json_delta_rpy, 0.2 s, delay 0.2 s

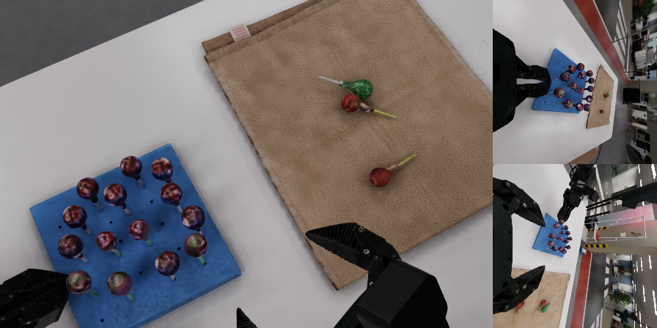R 363 -46 172, 82 30 -49, 35 -94 0, 95. L 482 153 33, 27 -71 -65, -94 -35 0, 0. Camera 236 38 745, 36 -19 -91, -46 -89 0

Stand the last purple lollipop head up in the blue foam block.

{"left": {"position": {"x": -7.0, "y": 18.7, "z": 26.7}, "rotation": {"roll": -0.1, "pitch": -0.1, "yaw": -0.4}, "grip": 0.43}}
